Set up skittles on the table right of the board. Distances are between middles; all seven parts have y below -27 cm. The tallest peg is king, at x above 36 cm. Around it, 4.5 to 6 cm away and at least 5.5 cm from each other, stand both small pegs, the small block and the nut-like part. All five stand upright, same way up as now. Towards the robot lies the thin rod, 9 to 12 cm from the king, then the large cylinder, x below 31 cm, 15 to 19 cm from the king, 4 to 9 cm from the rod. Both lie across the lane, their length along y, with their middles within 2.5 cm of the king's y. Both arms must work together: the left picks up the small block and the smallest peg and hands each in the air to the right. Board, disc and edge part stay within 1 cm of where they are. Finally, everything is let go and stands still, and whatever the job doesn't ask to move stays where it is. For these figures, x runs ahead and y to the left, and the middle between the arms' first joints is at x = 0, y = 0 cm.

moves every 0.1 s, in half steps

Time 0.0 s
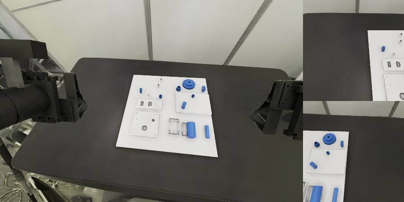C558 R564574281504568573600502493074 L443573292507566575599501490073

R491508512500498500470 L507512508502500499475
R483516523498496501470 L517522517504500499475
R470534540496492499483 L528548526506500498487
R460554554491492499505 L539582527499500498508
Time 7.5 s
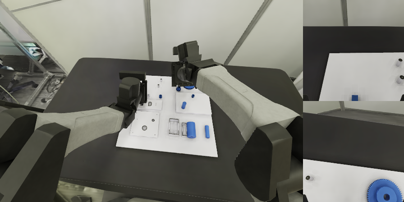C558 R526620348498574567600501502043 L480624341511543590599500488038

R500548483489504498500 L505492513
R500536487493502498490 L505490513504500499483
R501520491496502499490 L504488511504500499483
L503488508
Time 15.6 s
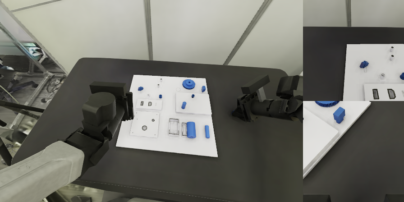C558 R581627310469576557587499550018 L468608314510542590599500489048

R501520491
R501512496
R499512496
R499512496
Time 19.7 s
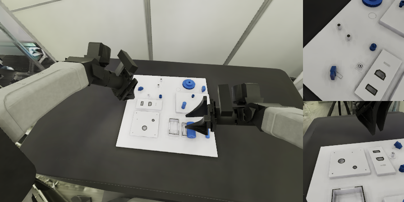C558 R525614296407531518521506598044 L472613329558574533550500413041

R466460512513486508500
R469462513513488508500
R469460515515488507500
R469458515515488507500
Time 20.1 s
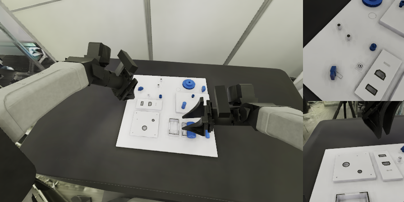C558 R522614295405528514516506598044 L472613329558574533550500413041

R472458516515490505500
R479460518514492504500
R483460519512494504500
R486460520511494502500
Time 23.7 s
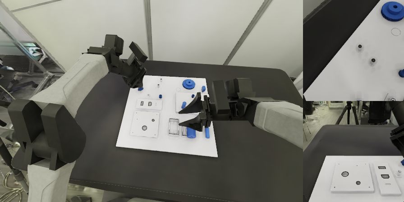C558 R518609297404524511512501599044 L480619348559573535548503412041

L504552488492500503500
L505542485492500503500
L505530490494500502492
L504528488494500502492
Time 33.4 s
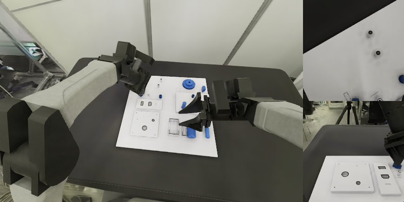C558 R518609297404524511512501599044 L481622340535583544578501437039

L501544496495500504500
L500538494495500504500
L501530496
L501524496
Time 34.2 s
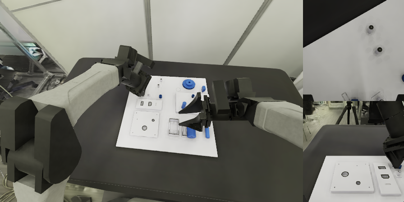C558 R518609297404524511512501599044 L481626339534584543578500437031

L500512500
L500504500
L500504500
L500506500
L500504500
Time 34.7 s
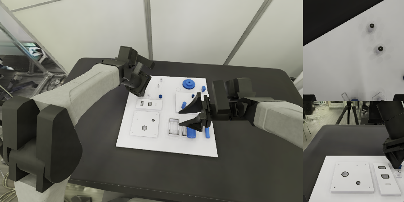C558 R518609297404524511512501599044 L480626339534584543578500437030

L500504500500500500479
L500504500500500500479
L498506501500500500490
L499506498498500501493
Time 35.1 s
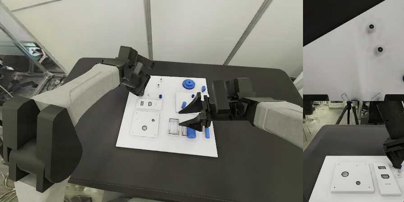C558 R518609297404524511512501599044 L481626339534584543578500437017

L499506498498500501493
L499504498498500501493
L499504498
L500504500
L499504498
L500504500
L500504500
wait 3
L500494500502500499490
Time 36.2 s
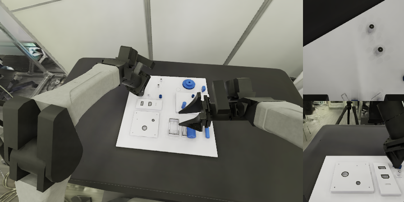C558 R518609297404524511512501599044 L481626339534584543578500437017

L501484502504500499490
L501474504506500498490
L502462506508500497490
L500450506509500497490
L501438508513500495490
L503426509516500497490
L503412509518500496490
L509396495526506489490
L516380479532512482490
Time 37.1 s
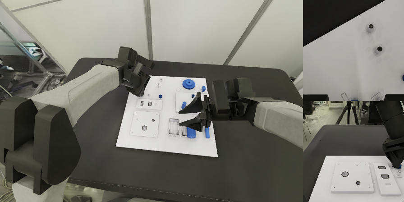C558 R518609297404524511512501599044 L481626339534583544578501437017

L529374456538520476490
L543376440543528470490
L537396449533524478490
L538416440531526479490
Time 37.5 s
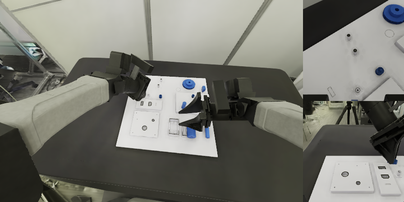C558 R518609297404524511512501599044 L485617331548571552572502431017

L541426435536528477490
L528432441528522482490
L535428437529524479490
L539424437538528474490
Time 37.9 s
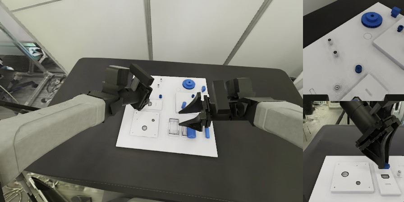C558 R518609297404524511512501599044 L489617323557562554567503426017

L531428444531522481490
L534434435529526479490
L536434439534526477490
L528436441529522481490
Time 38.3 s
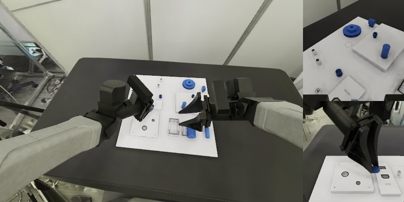C558 R518609297404524511512501599044 L494616313569547554559507419017

L527440444526522483490
L526436453528520482490
L525436455526518484490
L521440459524516485490
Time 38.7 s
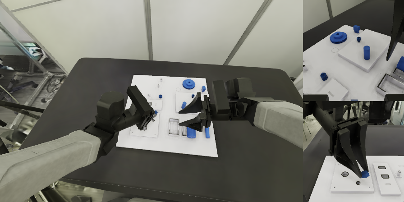C558 R518609297404524511512501599044 L497615306576538552553510416017

L518440468523514486490
L514440474521512488490
L513440476519510489490
L515438476519510489490
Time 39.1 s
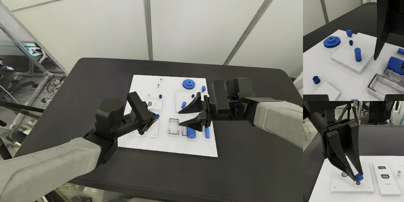C558 R518609297404524511512501599044 L499615302579534550550512414017

L515438476521510486490
L515440476521510486490
L510444480518508490490
L509446484514506491490
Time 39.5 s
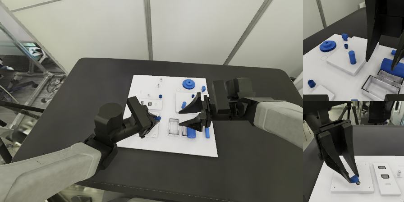C558 R518609297404524511512501599044 L500615300582530549547513413017

L507442491514506491490
L507440495514504491490
L507440495514504493490
L505440496514504493490
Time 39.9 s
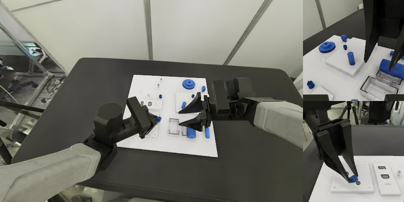C558 R518609297404524511512501599044 L500613300582529549547514413017

L505446496513504493490
L503464497509502495490
L501484497
hold
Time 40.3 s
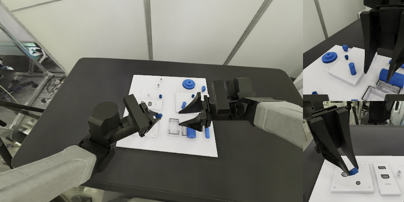C558 R518609297404524511512501599044 L501608299584524549546517413017

hold
hold
hold
R496496501486506496486
R495490504473512495486
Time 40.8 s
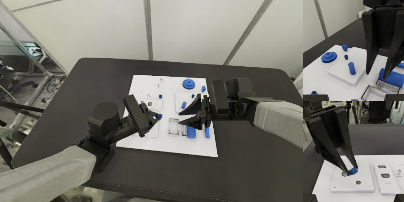C558 R518610297404526511513504599029 L501608299584524549546517413017

R492484507461516492500
R491476512457520492500
R491474512454522491500
R492476507450522490500
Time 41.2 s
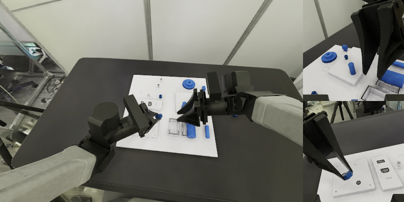C558 R517608299406531513520520596029 L501608299584524549546517413017

R491478505450522490500
R491478510452522491500
R491486510451524492500
R491492510448524491500
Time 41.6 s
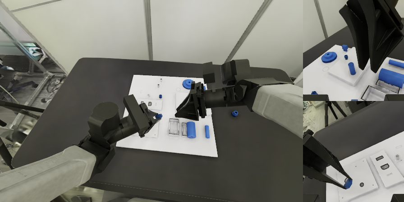C558 R515601300409540515532542585029 L501608299584524549546517413017

R493500509445524489500
R491508510445522489500
R491516510445522489500
R491518510445522489500
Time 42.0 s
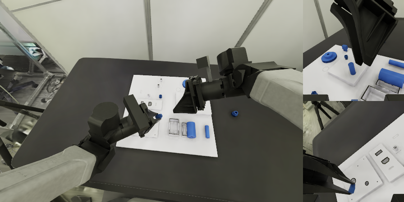C558 R514598301413547513541557571029 L501608299584524549546517413017

R491514510448524491500
R491512512448524491500
R489510512455520493500
R488510513464516494500
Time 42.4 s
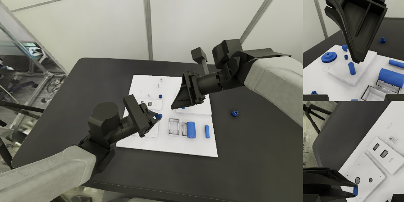C558 R512595302416554511551569551029 L501608299584524549546517413017

R491516510475510496500
R496520506482506498500
R499526503487504498500
R499528503487504498500
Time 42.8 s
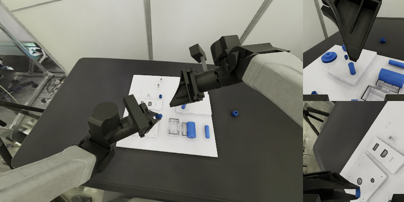C558 R511594303417555510553571546029 L501608299584524549546517413017

R498528501489502498500
R498528501489502500500
R500524500491502499500
R498514501
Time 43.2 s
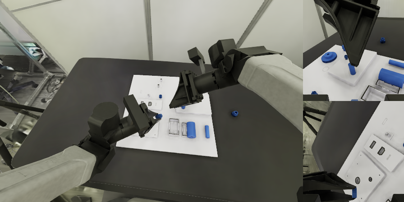C558 R511597303418556509554573542029 L501608299584524549546517413017

R500506500
hold
hold
hold
R490510497499498503494
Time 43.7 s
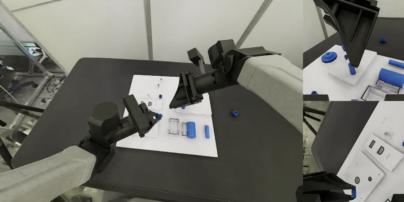C558 R511597303418556509554573542027 L501608299584524549546517413017

R483518493499498503494
R471530489498498505500
R467538478491498505500
R472534474487498505500
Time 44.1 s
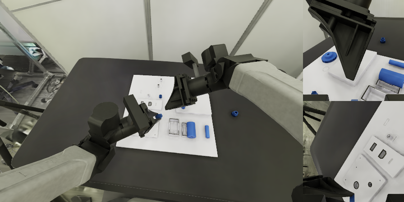C558 R507601304417555509553572544024 L501608299584524549546517413017

R477524476491500503500
R481522481493500505500
R484522478491500503500
R484514480492500503500
